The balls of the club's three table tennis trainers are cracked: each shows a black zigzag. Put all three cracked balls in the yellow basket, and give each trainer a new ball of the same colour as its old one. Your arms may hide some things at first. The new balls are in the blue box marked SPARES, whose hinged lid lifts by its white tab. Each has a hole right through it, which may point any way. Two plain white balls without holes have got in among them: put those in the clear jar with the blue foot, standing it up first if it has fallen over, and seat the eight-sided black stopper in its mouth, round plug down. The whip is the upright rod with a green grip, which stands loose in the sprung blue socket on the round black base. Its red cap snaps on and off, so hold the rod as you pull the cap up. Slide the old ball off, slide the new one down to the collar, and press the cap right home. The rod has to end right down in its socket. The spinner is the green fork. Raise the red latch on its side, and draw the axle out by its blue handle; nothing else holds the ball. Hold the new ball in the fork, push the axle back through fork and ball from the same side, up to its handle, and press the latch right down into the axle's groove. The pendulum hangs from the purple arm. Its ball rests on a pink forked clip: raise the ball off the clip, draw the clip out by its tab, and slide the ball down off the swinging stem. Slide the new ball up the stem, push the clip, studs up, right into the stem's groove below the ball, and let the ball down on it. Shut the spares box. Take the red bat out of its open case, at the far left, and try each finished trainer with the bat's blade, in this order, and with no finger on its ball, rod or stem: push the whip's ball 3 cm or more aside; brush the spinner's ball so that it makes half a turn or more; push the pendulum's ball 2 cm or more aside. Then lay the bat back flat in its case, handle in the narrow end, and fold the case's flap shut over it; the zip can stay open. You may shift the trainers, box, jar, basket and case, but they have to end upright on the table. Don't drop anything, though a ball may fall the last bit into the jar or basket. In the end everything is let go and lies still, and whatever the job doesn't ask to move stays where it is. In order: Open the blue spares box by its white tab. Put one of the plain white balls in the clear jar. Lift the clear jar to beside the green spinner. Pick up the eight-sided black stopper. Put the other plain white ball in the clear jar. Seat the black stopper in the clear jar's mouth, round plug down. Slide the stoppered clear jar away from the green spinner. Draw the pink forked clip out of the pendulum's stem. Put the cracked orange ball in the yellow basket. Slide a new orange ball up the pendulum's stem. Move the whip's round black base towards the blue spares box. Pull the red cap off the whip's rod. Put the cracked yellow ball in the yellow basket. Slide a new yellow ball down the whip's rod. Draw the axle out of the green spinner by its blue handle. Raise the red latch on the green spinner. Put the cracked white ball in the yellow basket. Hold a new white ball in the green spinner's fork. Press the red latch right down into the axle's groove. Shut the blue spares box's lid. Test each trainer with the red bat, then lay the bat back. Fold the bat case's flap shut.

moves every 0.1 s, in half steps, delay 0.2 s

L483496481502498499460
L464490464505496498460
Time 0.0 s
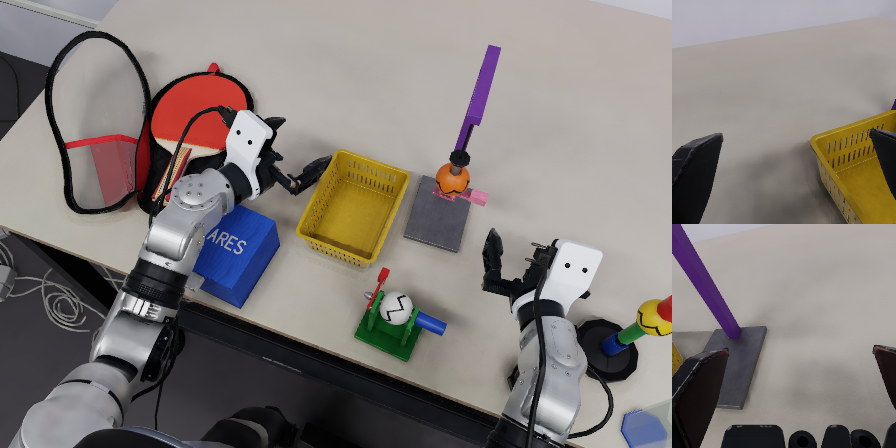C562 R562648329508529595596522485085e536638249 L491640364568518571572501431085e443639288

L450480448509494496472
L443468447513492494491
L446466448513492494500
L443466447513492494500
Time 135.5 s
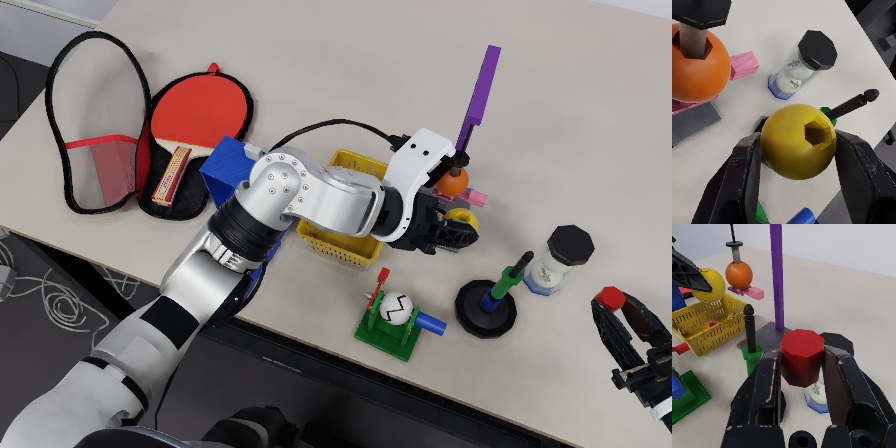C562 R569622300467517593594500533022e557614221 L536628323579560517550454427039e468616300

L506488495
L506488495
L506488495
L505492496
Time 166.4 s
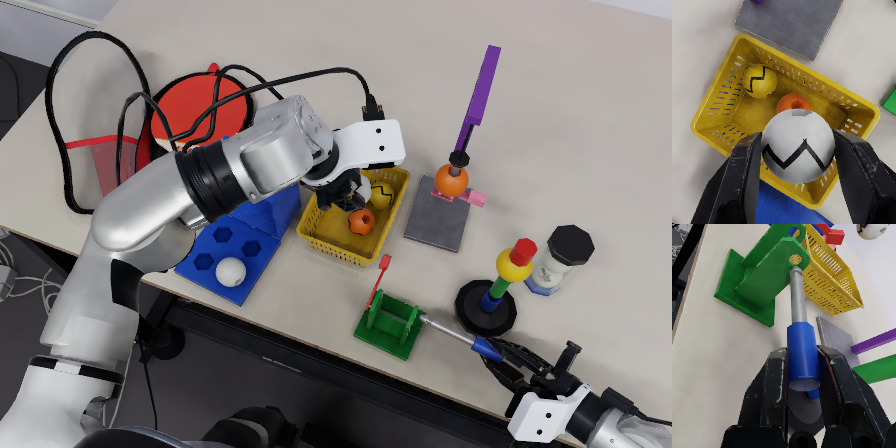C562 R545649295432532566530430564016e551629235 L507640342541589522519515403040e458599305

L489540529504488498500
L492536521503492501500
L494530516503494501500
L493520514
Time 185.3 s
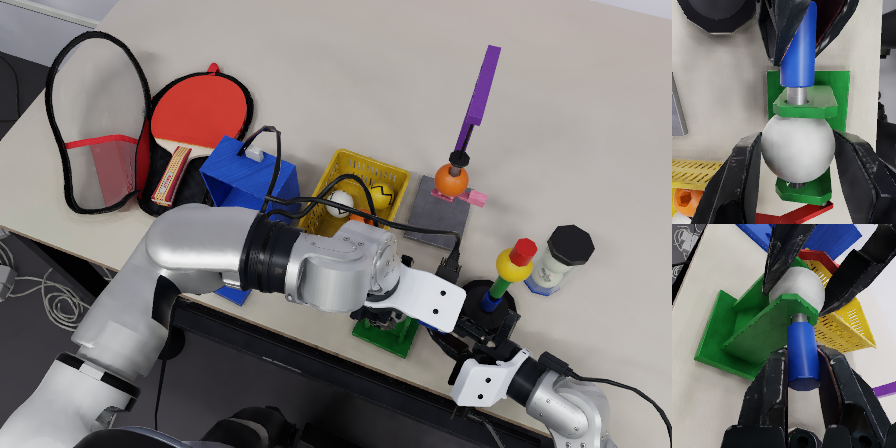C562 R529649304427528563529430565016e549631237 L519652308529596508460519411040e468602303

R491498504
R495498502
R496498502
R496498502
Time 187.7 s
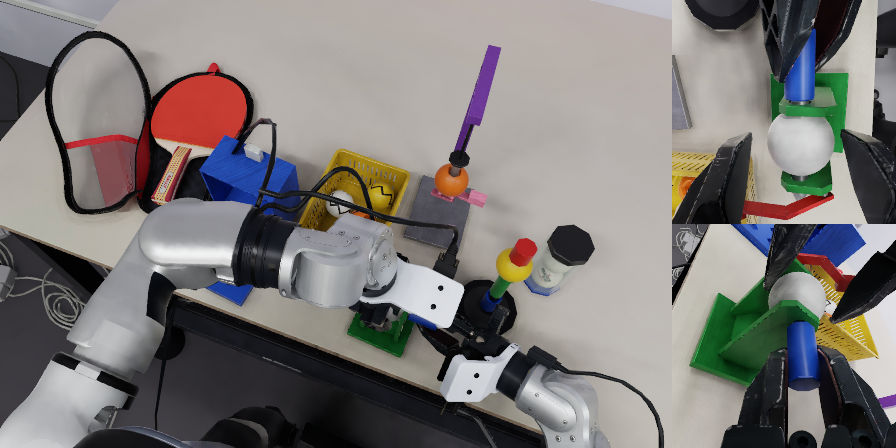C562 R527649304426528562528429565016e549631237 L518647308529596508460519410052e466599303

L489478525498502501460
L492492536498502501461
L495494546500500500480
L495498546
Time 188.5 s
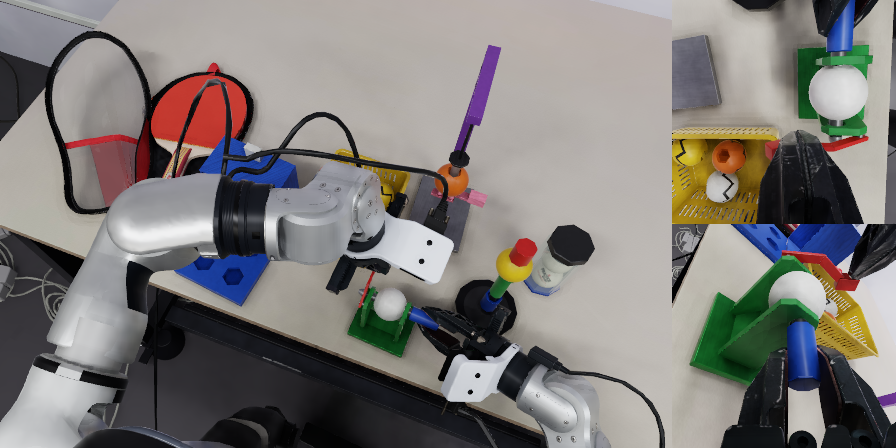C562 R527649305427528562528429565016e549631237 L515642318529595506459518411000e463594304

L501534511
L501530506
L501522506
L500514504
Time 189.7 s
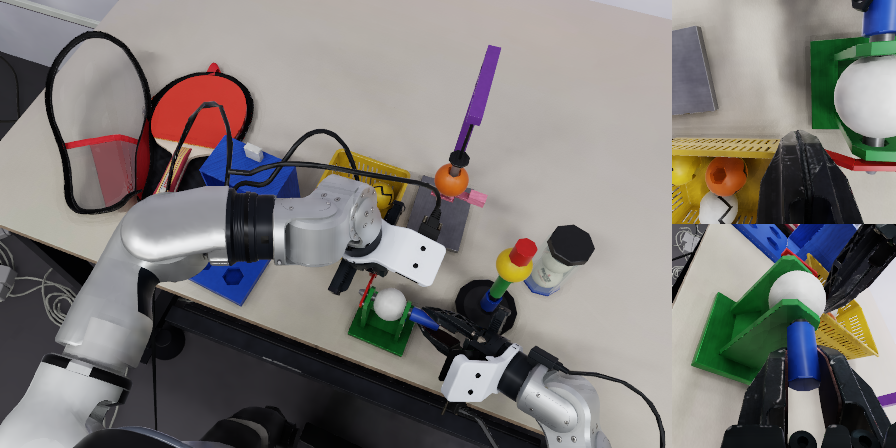C562 R527649304427528562528429565016e549631237 L516652320531595507458520411000e463600305

L494510501
L494508501
L491508500
L491508500
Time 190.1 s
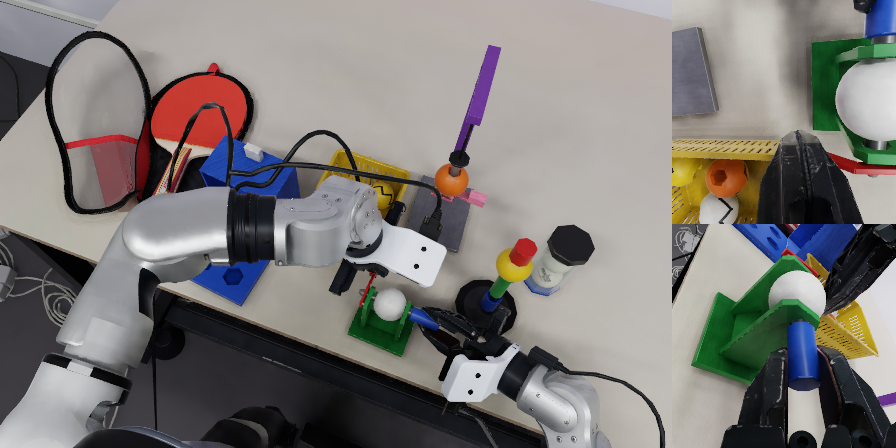C562 R527649304427528562528429565016e549631237 L516652320531595507458520411000e463600304

L493506499
L494506501
L494506501
L494504501
L494504501
L494504501
L496504500
L494504501
L494504501
L496504500
L496504500
L494504501
L496498500
L497490499
R498500501 L496486500
L496482502
R499500503 L496480502
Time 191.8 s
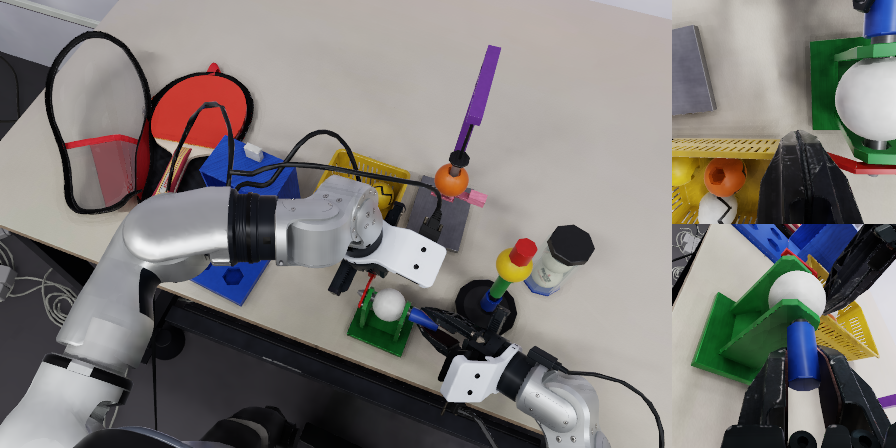C562 R527649304426528562528429565016e549631237 L516652320529595507458519411000e463600304

R497500503 L495482504
R495500502 L493482508
R495500502 L494484507
R496500502 L498486505
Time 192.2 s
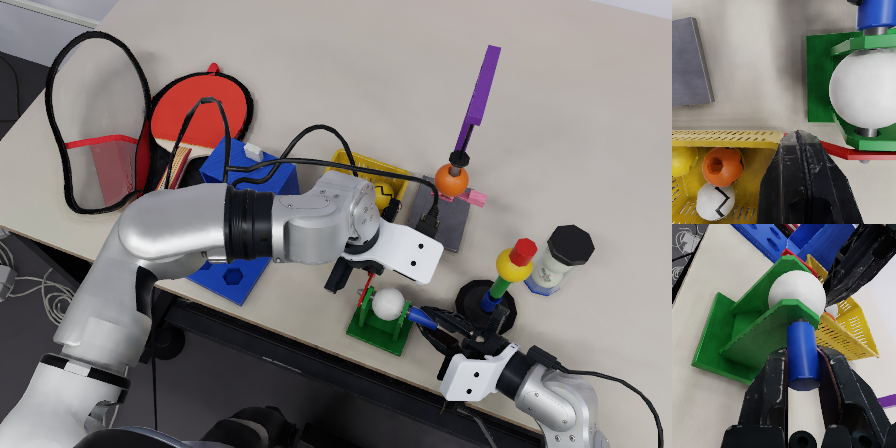C562 R527649305427528562528430565016e549631237 L514650320528596506459518411000e462599305

R496500500 L505488502
R495500498 L511488499503502497500
R495500498 L511488499505502496500
R495500498 L508490499
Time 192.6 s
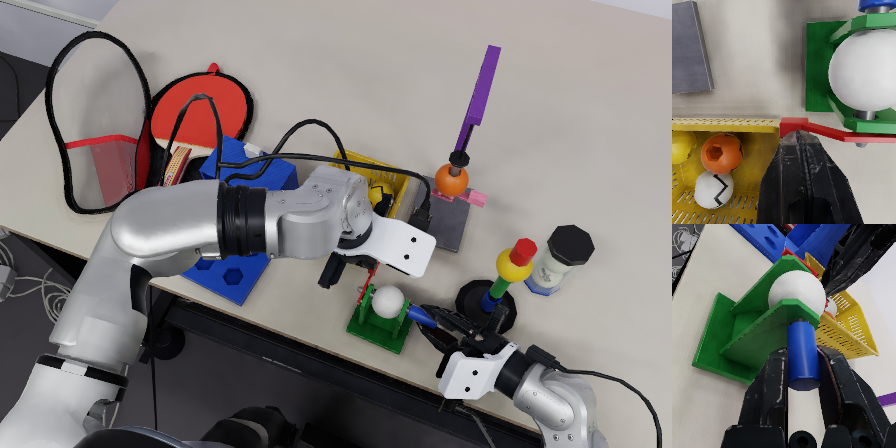C562 R527649305427528563529430565016e549631237 L512650321527596506460517410000e461598305

R495500498 L508492499
R497500497 L506492499
L504494500
L504496500
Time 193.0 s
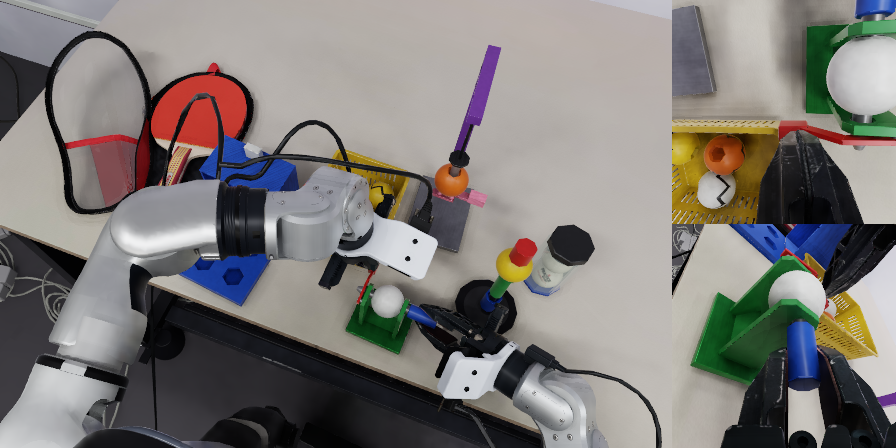C562 R526649305427528563529429565016e549631237 L513649321528596507460519410000e461598305

hold
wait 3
L488498499
L477496497
L474498486
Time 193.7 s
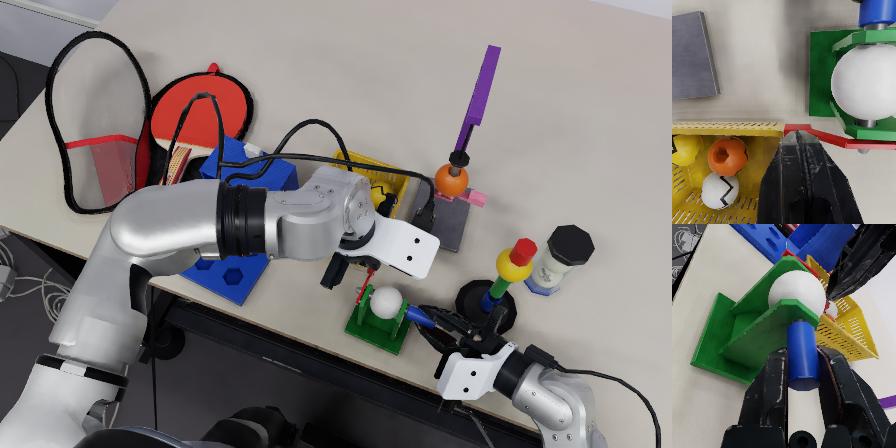C562 R526649305427528562528429565016e549631237 L513649321529595508460519411000e460598305

L478502477
L485504476
L488504479
L492506482
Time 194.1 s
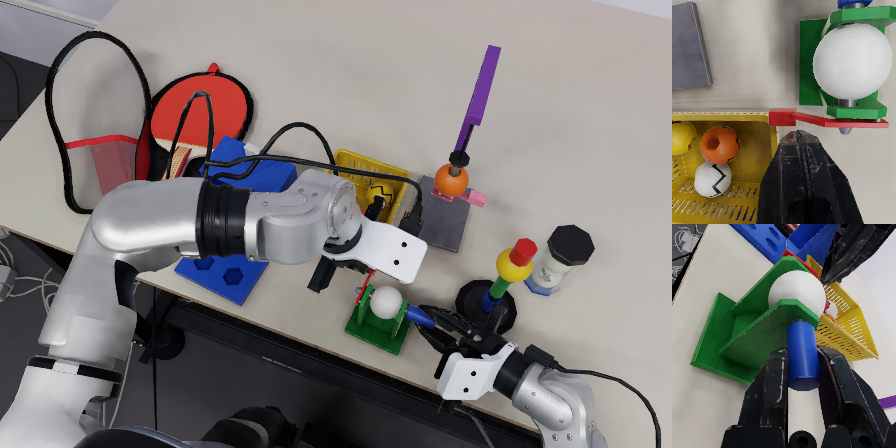C562 R526649305427528562528429565016e549631237 L509648318529595508459520411000e457597305

L494508481
L495506489
L499504492
L504504494
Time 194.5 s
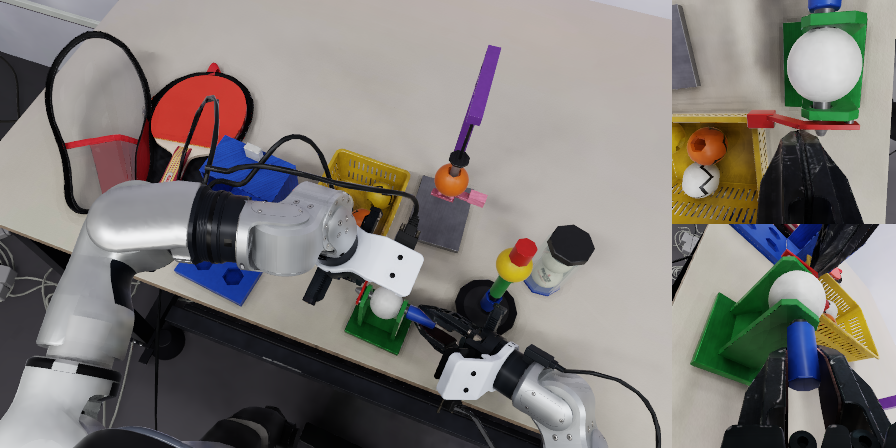C562 R526649305427528562528429565016e549631237 L509648315529595508459520411000e457598306

L508504494
L510504493
L506502495
L505502496
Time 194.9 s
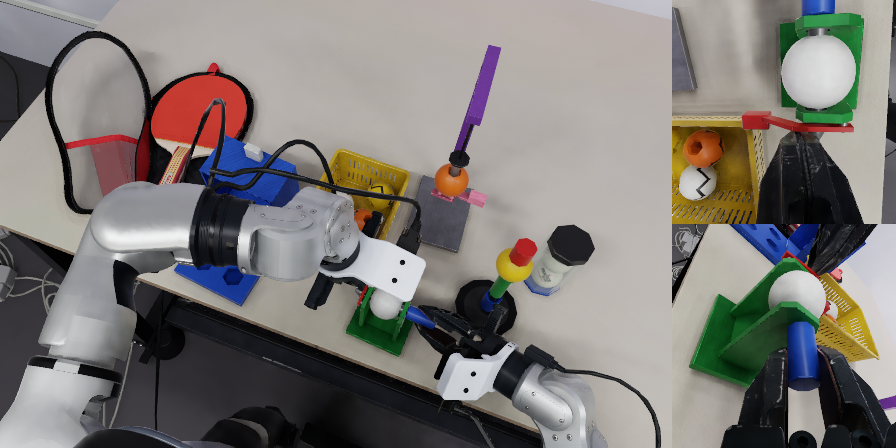C562 R526649305427528562528429565016e549631237 L509649315528596508459520411000e457598306

L505500496
L505500496
L505500496
L505500496
L505500496
L505500496
L503500497
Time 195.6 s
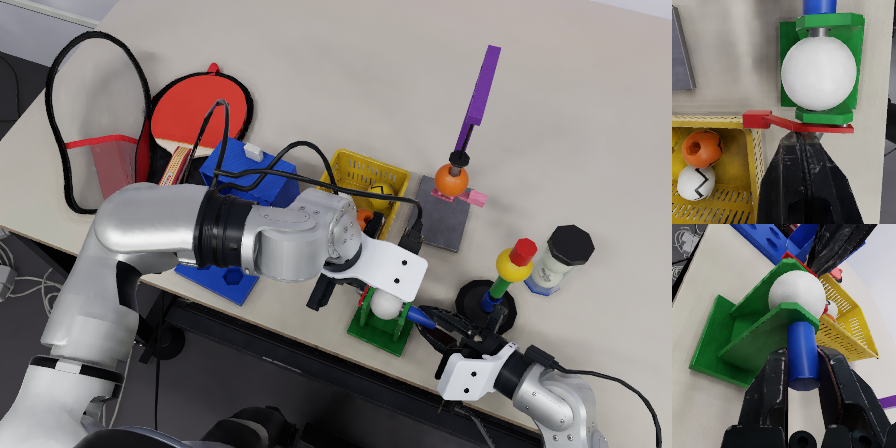C562 R526649305427528562528429565016e549631237 L510649315528596508460519410000e458598305

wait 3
L499498503
L494496507
R500502500 L499496516
L500498524
L500498524
L500500524
L502502523
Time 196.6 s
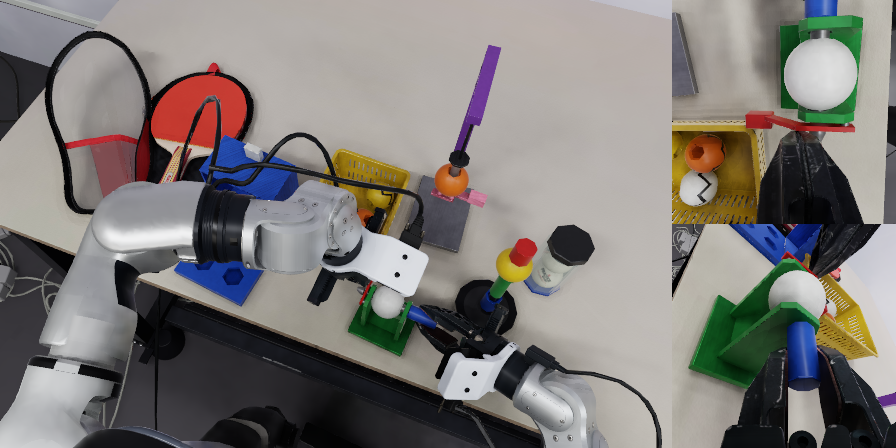C562 R527649305427528563529429565016e549631237 L511648316530595506459518411000e458598305

R499502498 L503502525
R502502499 L501502522
R504502500 L496506524502494505500
R504502500 L496508526502494505500
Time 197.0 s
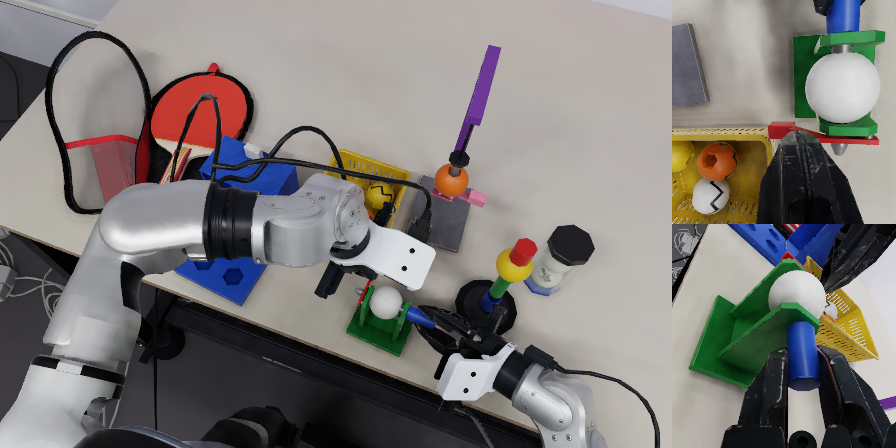C562 R526649305426527562528429565016e549631237 L513648317531595505457518412000e459598305

R504502500 L496508524504494505500
R504500500 L490504522504494505500
L486504517504494505500
L485504516502494505500
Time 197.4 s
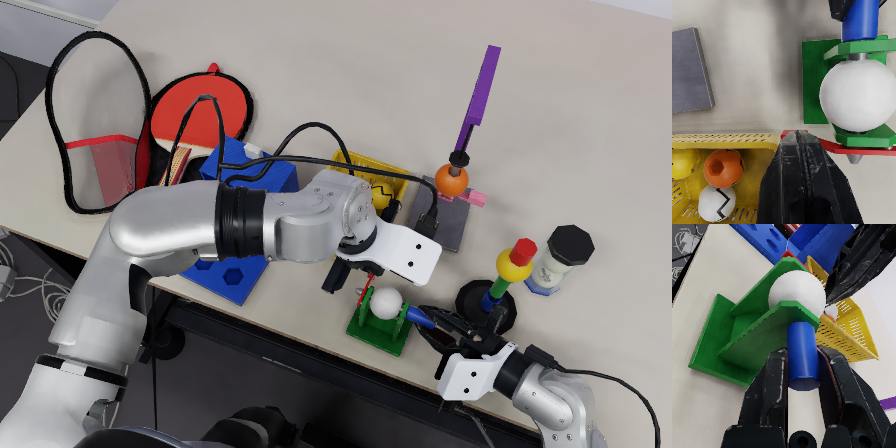C562 R526649305426528562528429565016e549631237 L515649319531595505457519412000e461598305

L485504516502492505500
L485504516502492505500
L488502512503494503500
L493500508
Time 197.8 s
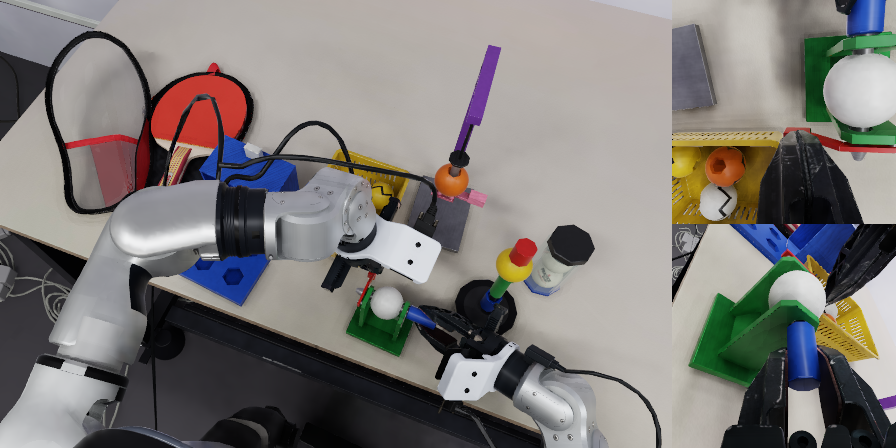C562 R526649305427528562528429565016e549631237 L514649320530595506458518411000e461598305

L495500504
hold
hold
L497506499
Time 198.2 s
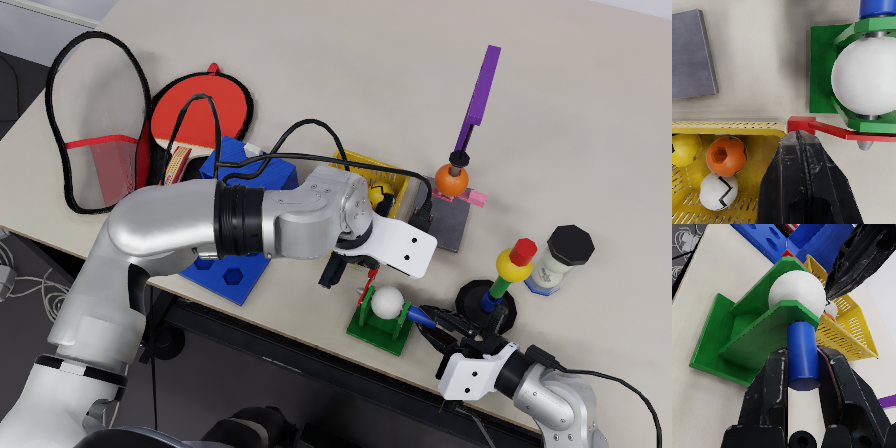C562 R526649305427528562528429565016e549631237 L513649321529595507459519411000e460598305

L496512500
L496512500
L500512500
L502514499
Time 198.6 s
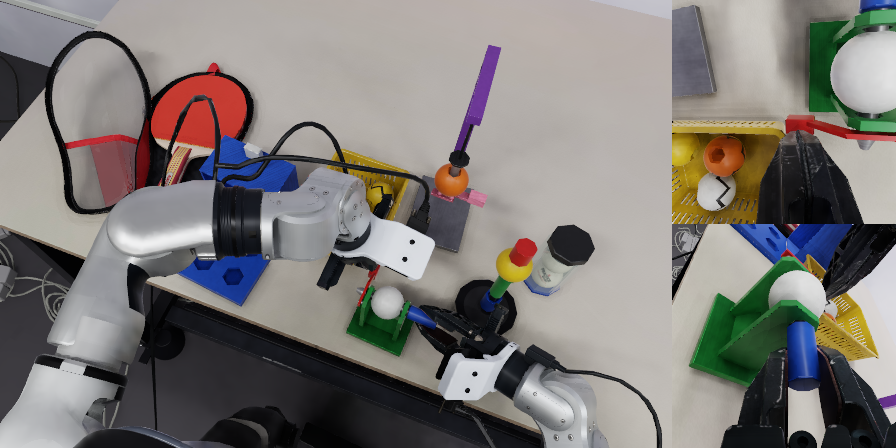C562 R526649305427528562528429565016e549631237 L512651321529595507460519410000e460599305

L501514497
R498500501 L502512495
R496500502 L501514493
R495502502 L501514493
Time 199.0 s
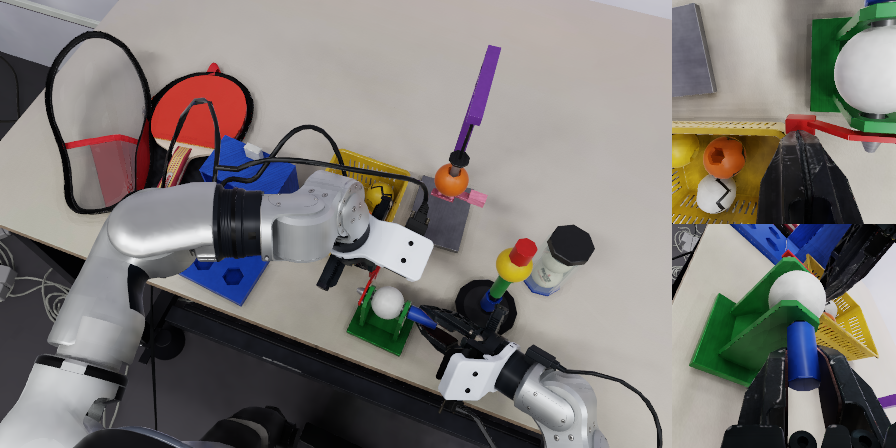C562 R527649305427528562528429565016e549631237 L512651322530595508460521411000e460600305

R495502502 L501512493
R494502501 L500512491
R494502501 L499512489
R494502501 L499512489
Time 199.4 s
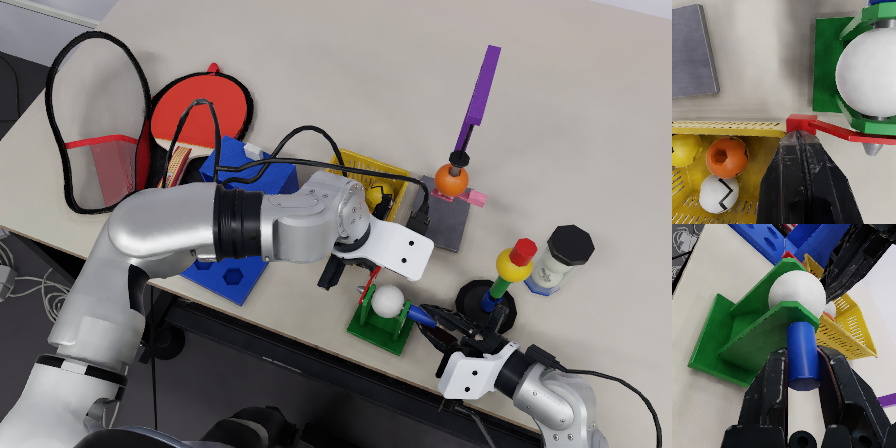C562 R527649305427528563529430565016e549631237 L513651322530595509460521411000e460600305

R496502500 L499512489
R496502500 L499512489
R496502500 L499512489
R496502500 L499512489
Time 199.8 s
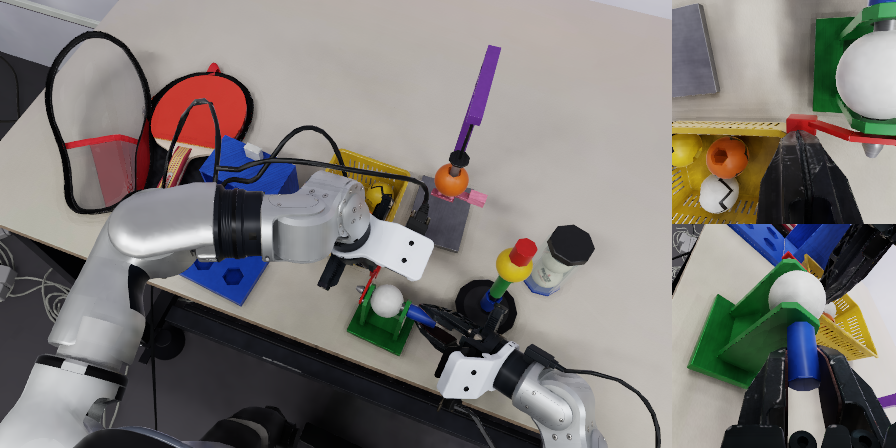C562 R526649305427528563529429565016e549631237 L513651322530595509460521411000e460600305

R497502499 L499512489
L499514489
L499512489
L499512489
L499512489
L499512489
R499500498498500501517 L500512491
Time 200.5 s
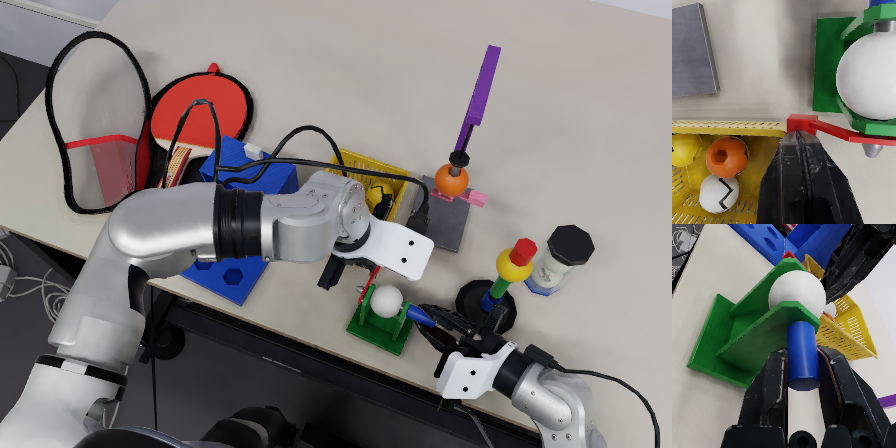C562 R526649305427528563529429565016e549631237 L513651322530595509460521411000e460600305

R500500500500500500517 L500512491
R501498502500500500514 L499512489
R507500501 L499514489
R513500499 L499496492
R514498496 L498478495
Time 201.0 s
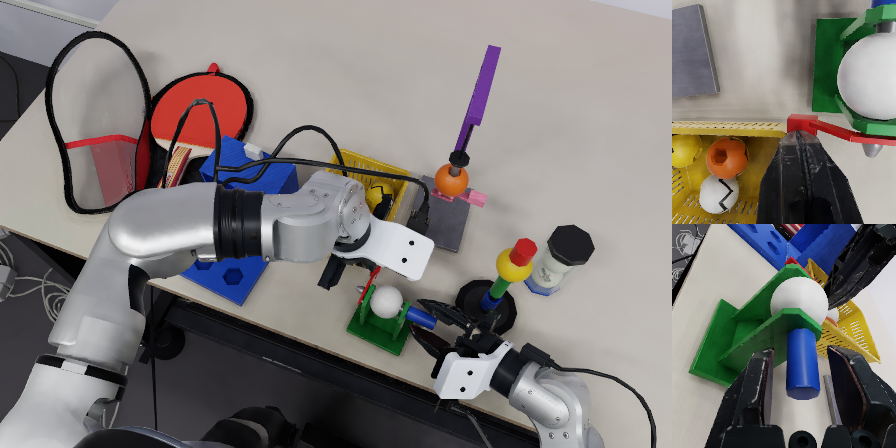C562 R525649305426528562528429565031e549631237 L513651322530595509460521411000e460599305

R532496488 L488460497496496500500
R548492480 L481444506498488495500
R564486471498506510500 L462450513496476486540
R570478466494510516500 L453458513495468480540
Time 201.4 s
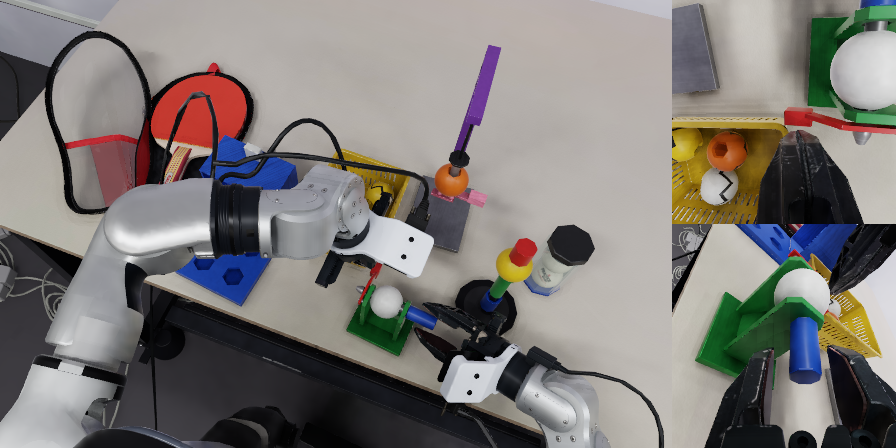C562 R529650303426529561527430566031e549631237 L510647323529595509463520409000e457598305

R567468463490518526500 L445466514496464477534
R561466461484522533500 L446466511496462477515
R553462463480522538500 L446466511496462476500
R550456466481520540500 L447464513497460475500
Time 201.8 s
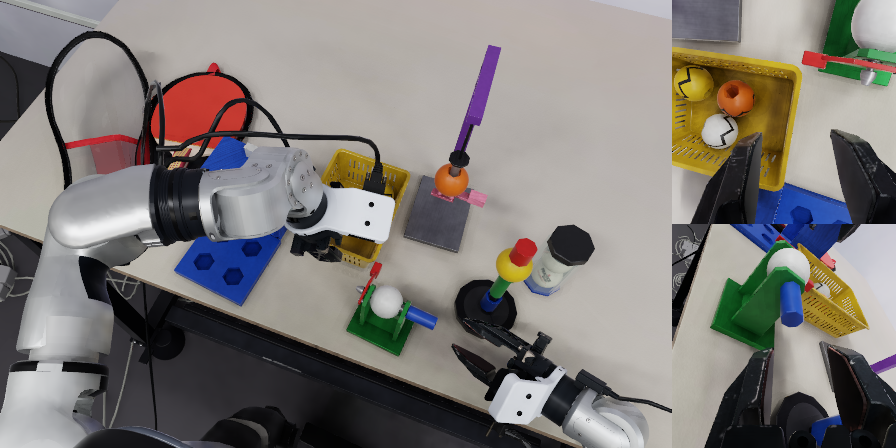C562 R540647296428525565540438568031e551628233 L500641326536592514486521403043e446597305

R551458463481522540500 L445464514497462475500
R551458463481522541500 L447464513497462475500
R551458463481522541500 L447464520499460474500
R552458465483522541500 L453466522499460474500
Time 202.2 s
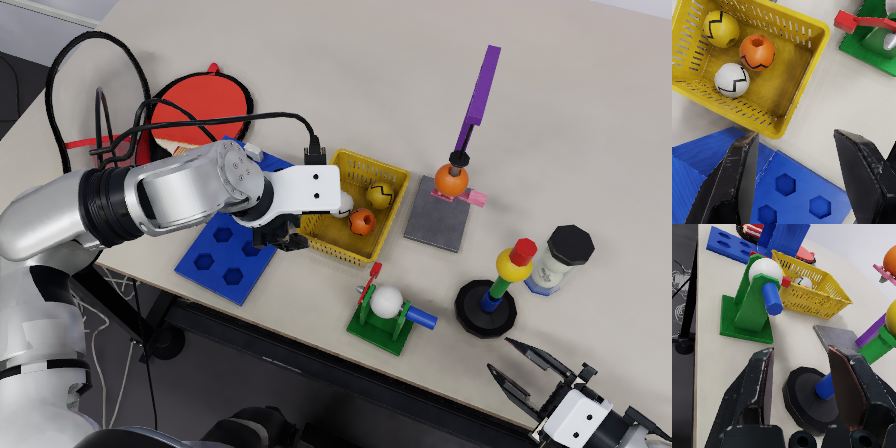C562 R549641290432519571560458568031e554625224 L489637329543588523513519403044e435600303

R547464468484520533500 L459468530500460476500
R540468473486518528500 L465470534500460476500
R526478484493512519500 L467474539500458476500e471498485
R515488493498506510500 L464476541501458478500e470494483
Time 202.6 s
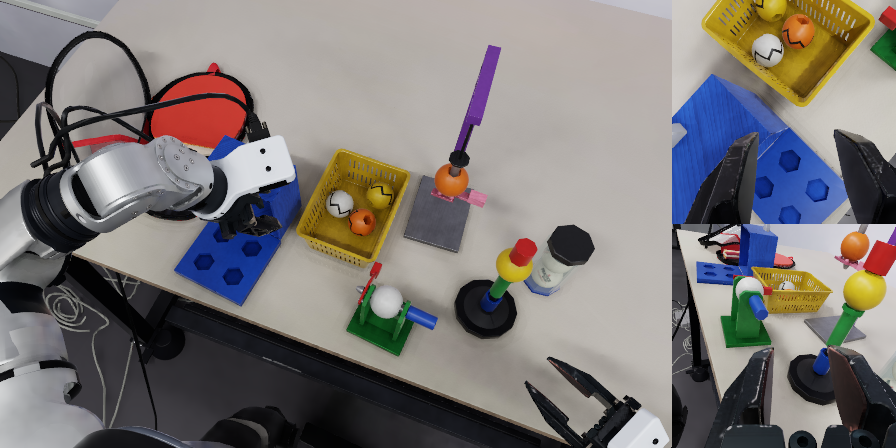C562 R556636284437513577574479564031e555621218 L481634334546582533538515409044e428602300

R508494499 L467478539501458478500
R507498497 L477486532499464478500
R508498499 L485484525501472482500
R508498499 L488486523503470483500
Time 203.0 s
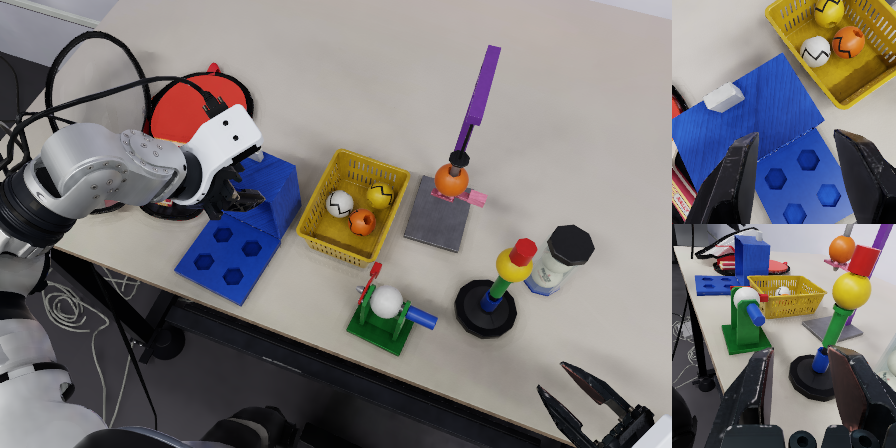C562 R557635283438511578576483563031e555619217 L474632341545577545561511421044e424603298

R507500497 L492488521503468483500
R505500498 L499490516503474483500
L502490514503476483500
L501492517506474484500
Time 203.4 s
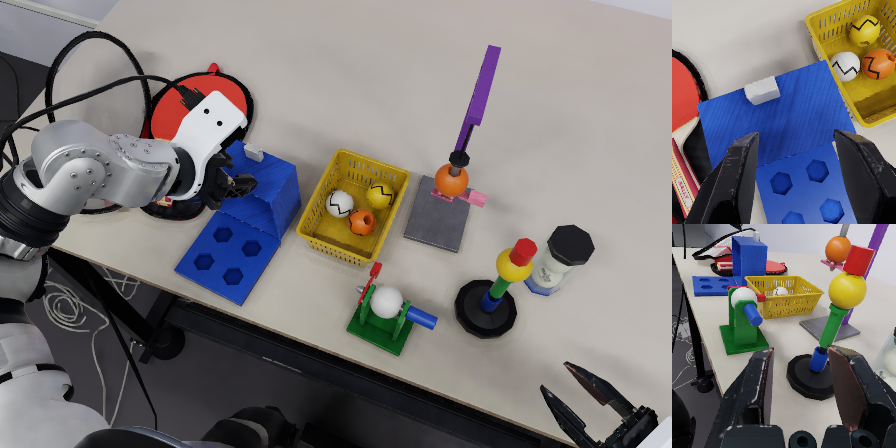C562 R558634283439511578576483562031e555619217 L472631345541573554574507434044e423605297

L502492514503472483500
L502492514506474484500
L505492511504474485500
L506490508504484489500
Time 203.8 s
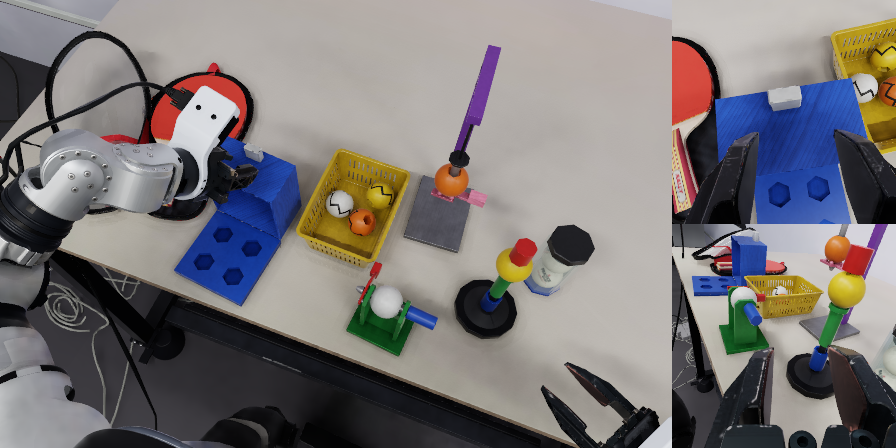C562 R558634283439511578576483562031e555619217 L471632348536569562585503447044e423608297

L506486504502494490500
L495486504
L498492501
L498494501
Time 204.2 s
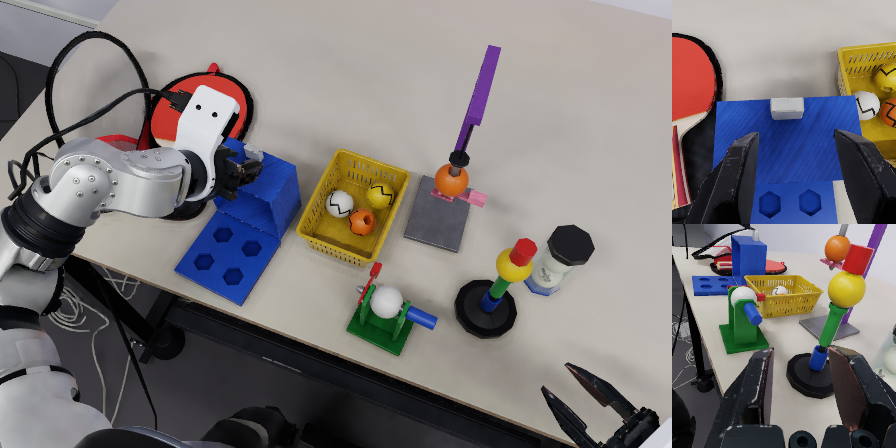C562 R558634283439511578576483562031e555619217 L472631349535567565588500453044e424611297

L498496501
hold
hold
hold
